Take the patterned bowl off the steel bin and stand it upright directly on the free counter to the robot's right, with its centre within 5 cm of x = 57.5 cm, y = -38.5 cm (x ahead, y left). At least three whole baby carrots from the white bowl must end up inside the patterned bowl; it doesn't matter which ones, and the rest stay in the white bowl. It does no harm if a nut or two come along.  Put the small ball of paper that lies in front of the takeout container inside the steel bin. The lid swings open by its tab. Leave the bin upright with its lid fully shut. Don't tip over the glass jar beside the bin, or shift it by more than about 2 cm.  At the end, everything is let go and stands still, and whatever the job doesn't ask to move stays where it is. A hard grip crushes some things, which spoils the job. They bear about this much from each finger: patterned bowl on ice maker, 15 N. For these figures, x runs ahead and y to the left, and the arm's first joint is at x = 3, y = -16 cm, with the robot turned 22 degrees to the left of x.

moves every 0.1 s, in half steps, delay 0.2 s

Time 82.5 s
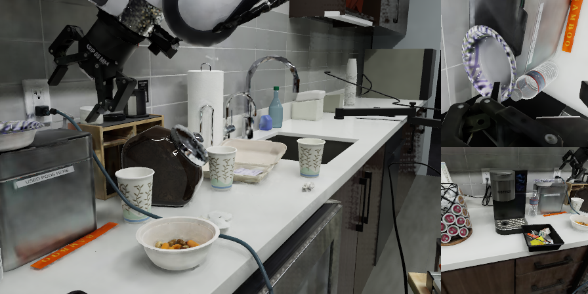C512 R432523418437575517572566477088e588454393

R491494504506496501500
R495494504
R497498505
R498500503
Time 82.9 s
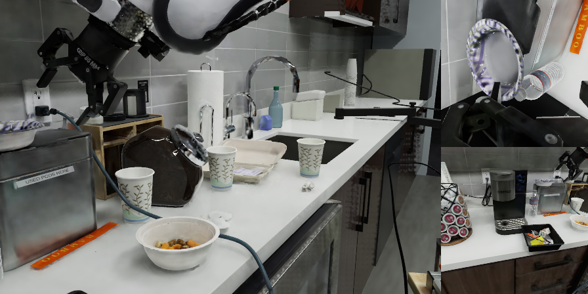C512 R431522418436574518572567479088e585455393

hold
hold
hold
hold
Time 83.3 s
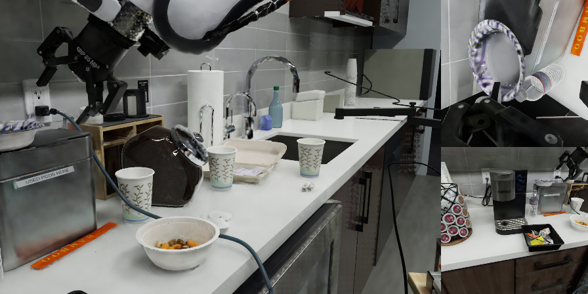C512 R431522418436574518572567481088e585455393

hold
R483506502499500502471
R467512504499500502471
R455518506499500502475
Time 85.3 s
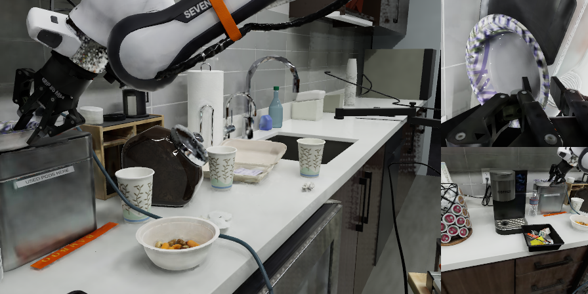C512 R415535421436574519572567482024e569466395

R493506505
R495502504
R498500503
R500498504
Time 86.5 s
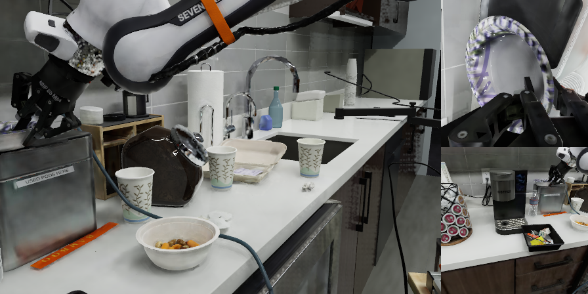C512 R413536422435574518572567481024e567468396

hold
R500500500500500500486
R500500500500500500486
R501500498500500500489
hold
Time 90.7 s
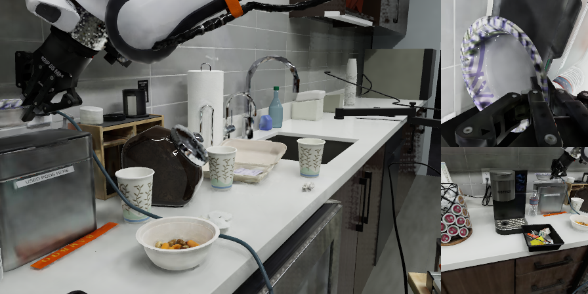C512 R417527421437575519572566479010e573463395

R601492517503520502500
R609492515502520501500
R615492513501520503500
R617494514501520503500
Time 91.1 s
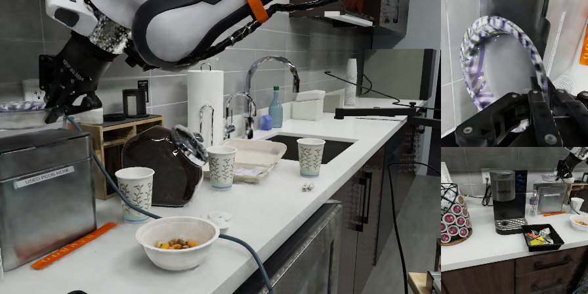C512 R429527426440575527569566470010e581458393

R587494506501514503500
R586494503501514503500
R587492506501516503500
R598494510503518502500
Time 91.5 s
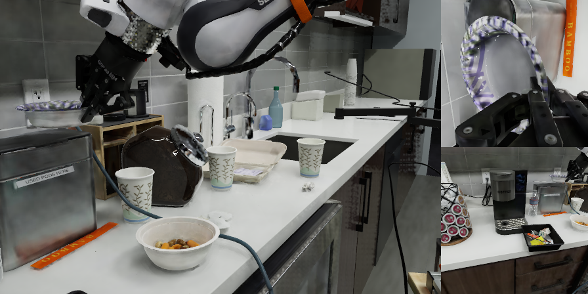C512 R441527428442575532566566464010e590453392

R578492508502512501500
R585490510502514501500
R590490513503518499500
R599490516504520500500
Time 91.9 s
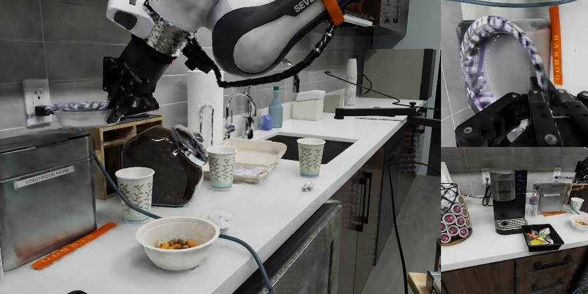C512 R452528430445575537562567458010e599450392

R579488511504514500500
R581488516504516500500
R585492524504520500500
R595494532504524500500
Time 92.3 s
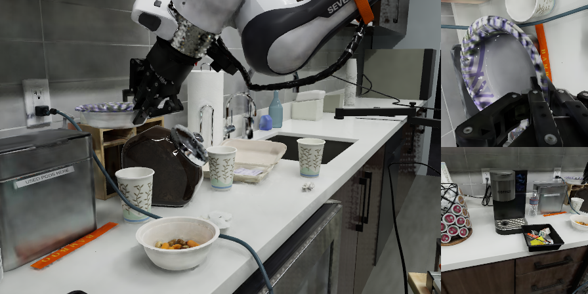C512 R463529432449575542558566452010e608448392

R574492524504516500500
R575492527506518501500
R579496532506520501500
R588500539506524501500
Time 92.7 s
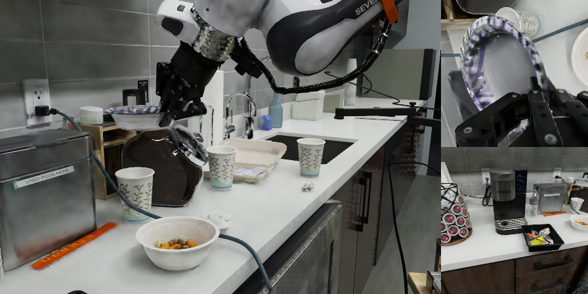C512 R474531436454576546552565445010e615448392

R568494530506518501500
R568496535506518501500
R569500540508522502500
R576508548509526501500
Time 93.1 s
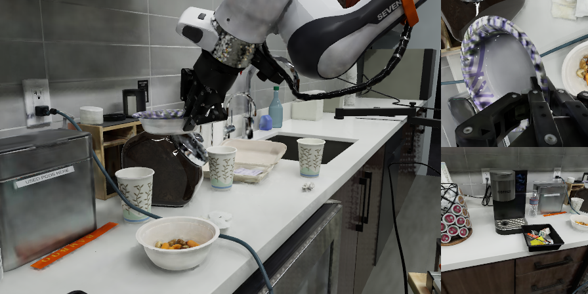C512 R485534440460576551546565439010e621447392

R557502537509518501500
R555504541509518501500
R557506549508522502500
R565512559508526502500
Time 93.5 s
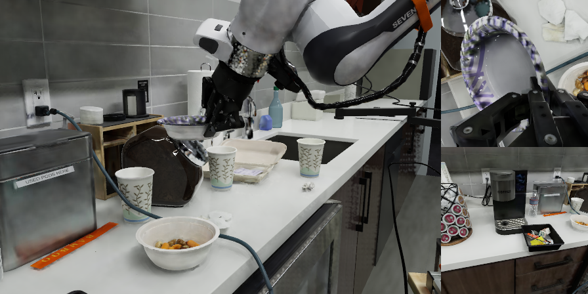C512 R494538446466576555539565435010e625447391

R549504547508520502500
R546508548509520501500
R545512554509522501500
R551520564509524501500
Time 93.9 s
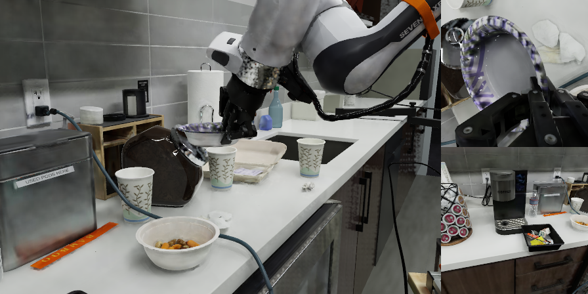C512 R503543452473576559531564430010e626447390

R537510552509518501500
R534516557507518500500
R534522561507522500500
R539532573507526500500
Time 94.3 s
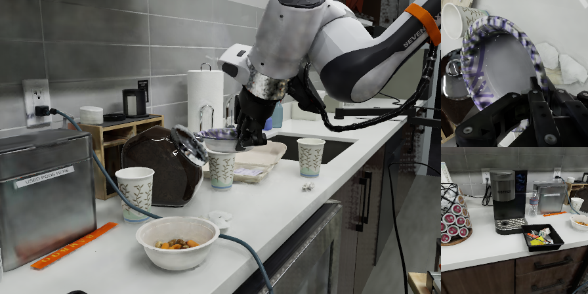C512 R510548459480576562523565427010e625447390

R526522559507518500500
R527526562507518500500
R528528564507520500500
R535534576507524500500
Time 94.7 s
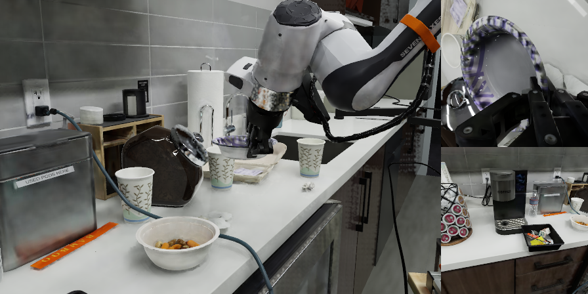C512 R517554466488576564514565425010e622447391

R524522562508518498500
R523524564508518498500
R523526569507520500500
R528534579507524500500
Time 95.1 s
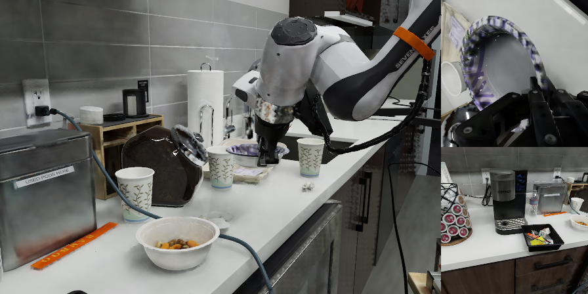C512 R523561473496576564506565424010e618448393

R517522567508516498500
R514530568508514498500
R511538569510514499500
R508534562507512500500
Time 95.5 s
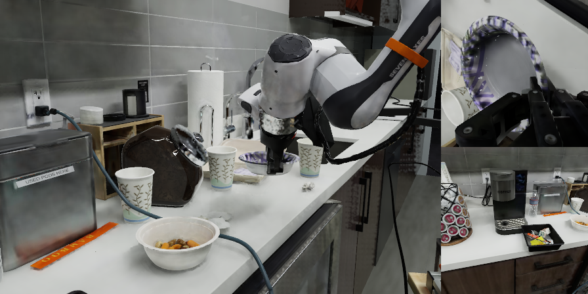C512 R529567480503576564497565424010e613448396

R505548563507510500500
R498554559506508501500
R492544551506504501500
R487546546
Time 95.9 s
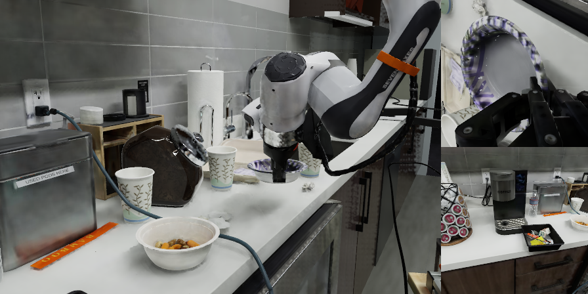C512 R534575486509575565492566425010e606450399

R484540544503500502500
R485536542
R484528539
R483524534
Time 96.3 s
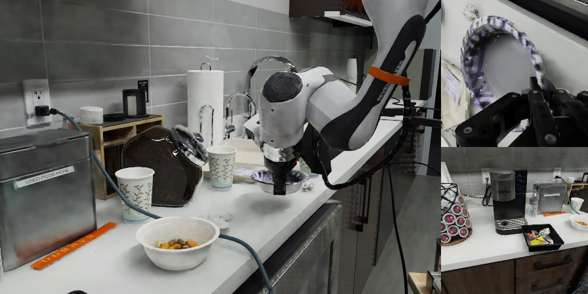C512 R536583489512575565489566426010e599452403

R481520528503496502500
R479516525503496502500
R480510523503496502500
R480510523503494502500
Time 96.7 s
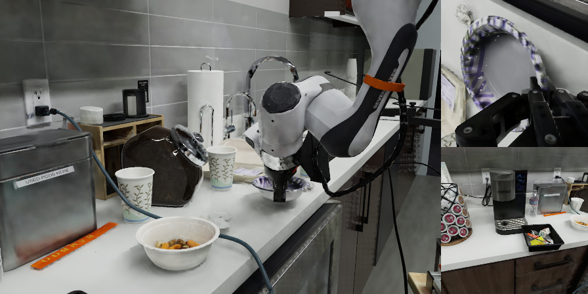C512 R536587490512575565489566426010e596453405

R478510522503494502500
R480514523503494502500
R481512521503494502500
R481508521503494502500
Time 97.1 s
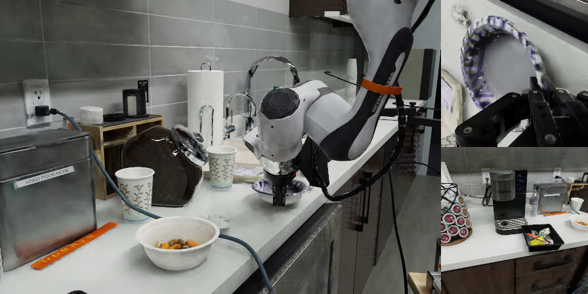C512 R536589490512575565489566426010e594454406

R481502521503494502500
R481496521503494502500
R479494520503494502500
R481494521503494502500
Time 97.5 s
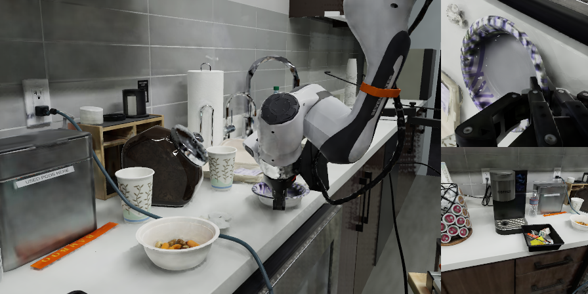C512 R536590490512575565489567426010e593455407

R483498518
R489500512
R493502505
R496502500
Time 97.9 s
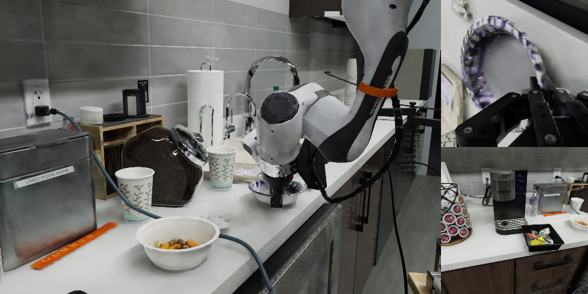C512 R534590493510574567490567427010e592455407

hold
hold
hold
hold
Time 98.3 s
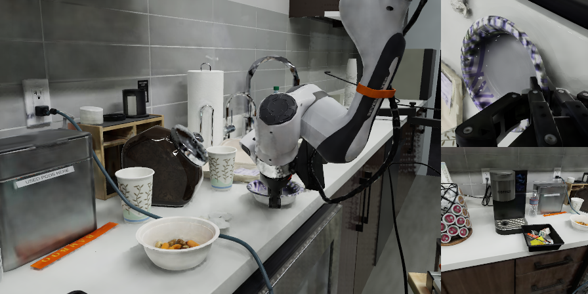C512 R533590493510574567490567427010e592456408

R503498499
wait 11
R503498499500500500516
R503498499500500500516
R503498499500500500513
hold
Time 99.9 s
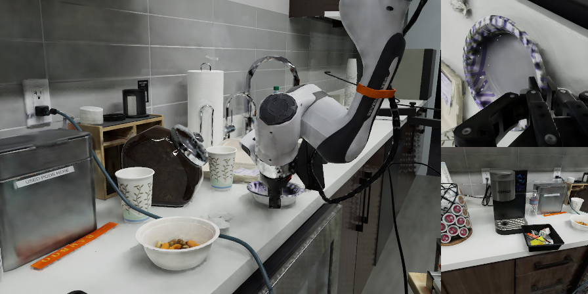C512 R533590493510574567490567427022e592455408

hold
hold
hold
hold
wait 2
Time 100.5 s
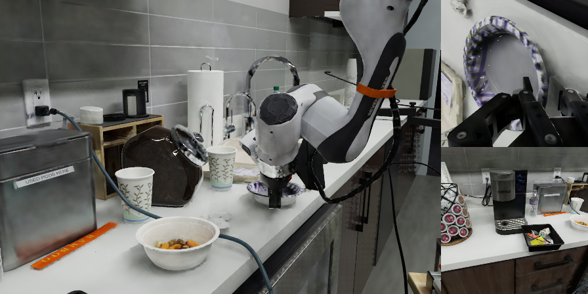C512 R533590493510574567490567427026e593455407

hold
R497482485
R495464469
R496444459497498498500
R500428452495494497500
R518428480486482492523
R533436510476472489523
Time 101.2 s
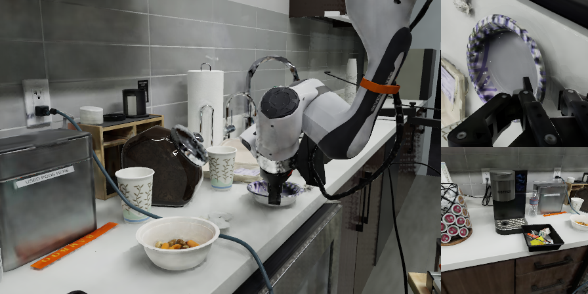C512 R532584490508574566490567426026e597453405

R546448540470464487519
R547458559466460487510
R544464567467458490500
R536470562469458489500
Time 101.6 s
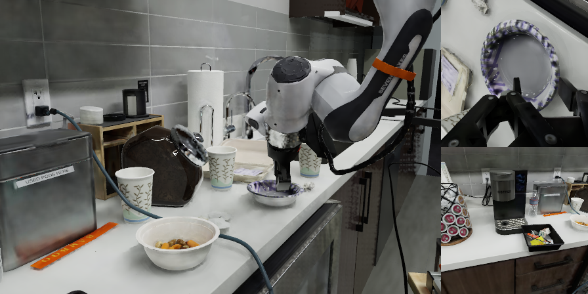C512 R538575493504581558505558419049e607450402

R520478546476466493500
R514482547479466492500
R504488537486474496500
R510484550482470494500
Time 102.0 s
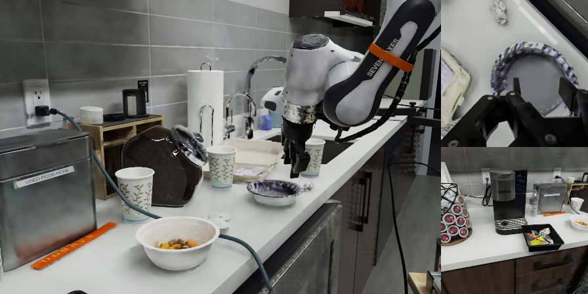C512 R545571501500589546522544413049e611449402

R520488562479466492500
R528490576473460491500
R534500584470456487500
R532510588471456486500
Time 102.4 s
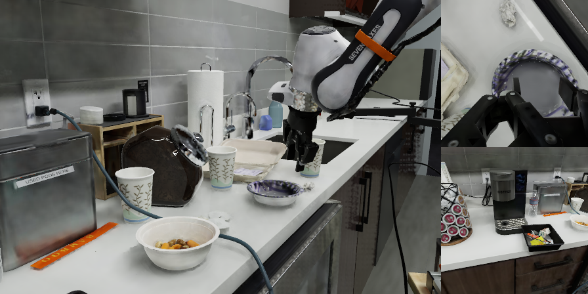C512 R550568507495594533538532413049e611450404

R530524589471454486500
R525532584471456486500
R511532569479466488500
R505534563483472490500
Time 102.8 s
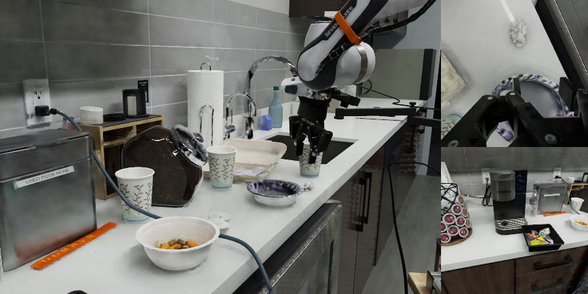C512 R558569516495598517557517420049e606452409

R499534555483474493500
R497532549482476494500
R495528545486478496500
R491526539488482497500
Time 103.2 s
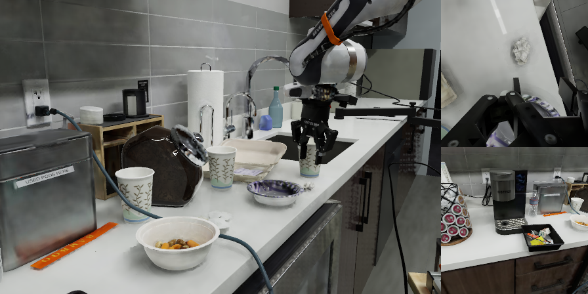C512 R562572521498599510566509425049e601455415

R487524534489486498500
R487522530491486499500
R486520529491488499500
R487520527491488499500
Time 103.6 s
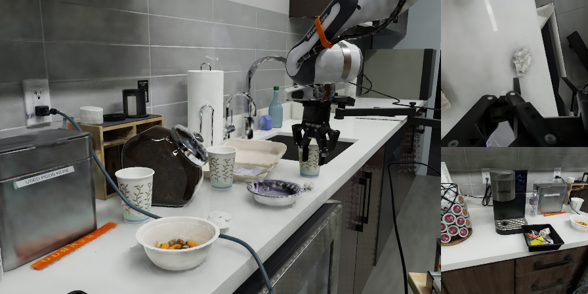C512 R564574525500600505571504429049e598458419

R487522527491488499500
R483520525493490500500
R479518520495492501500
R477516517496494502500
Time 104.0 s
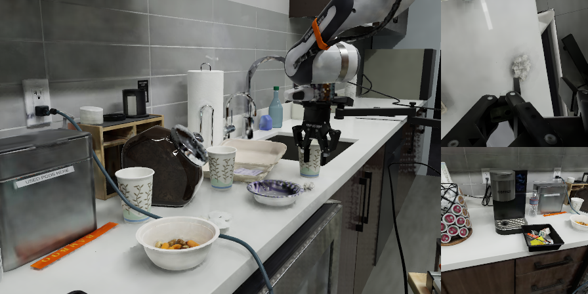C512 R566575527501600502573500432049e597459422

R474514513495494504500
R475514511495496504500
R482512511
R490510510
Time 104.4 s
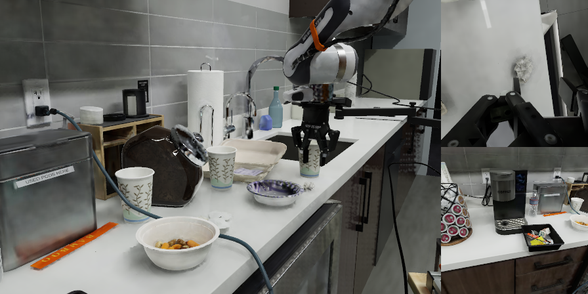C512 R564576527500600501575500433049e595461423

R494506506
hold
hold
R502496497
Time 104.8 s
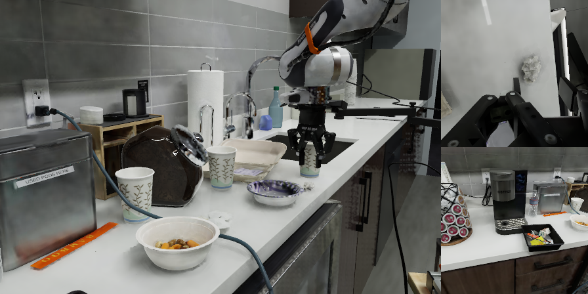C512 R562577529500600500575500434049e594462425

R502496497
R503496495
R500496496
R500496496
R500496496
R500496496
R500496496
R500498496
R500498496
R500500496
R500500496
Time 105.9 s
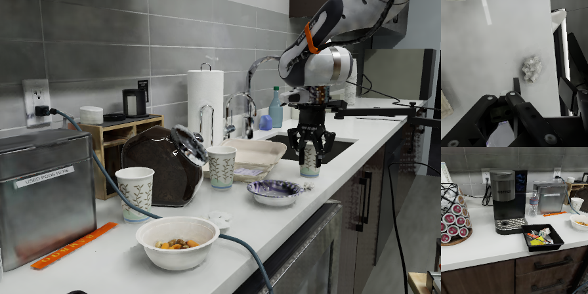C512 R563577529500600500575500434049e594462425

R500502496
R502502497
hold
hold
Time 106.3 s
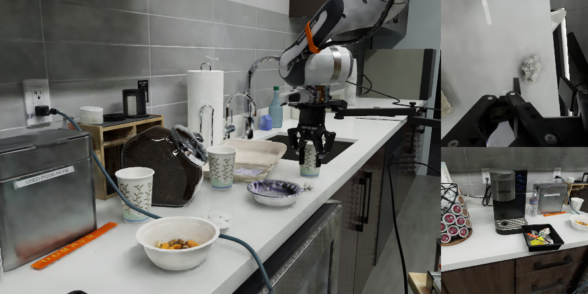C512 R563577529500600500575500434049e594462425

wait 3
R500522504
R498542508
R497558510
R497566517
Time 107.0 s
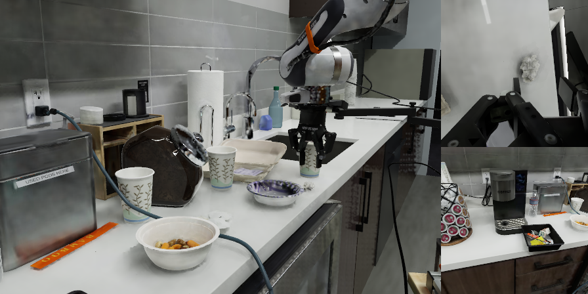C512 R563578528500600499575499434049e594463425

R498562520
R499556522
R499546522
R498540520
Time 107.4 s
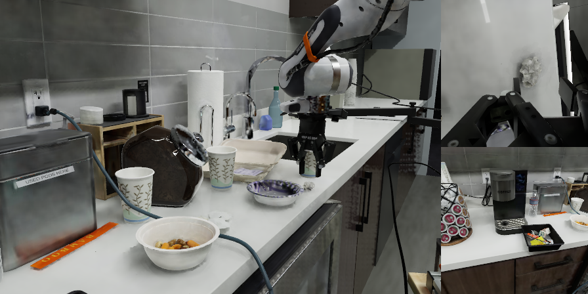C512 R563585527500600499575499434049e592464427

R498532520
R498530520
R498532520
R499534518
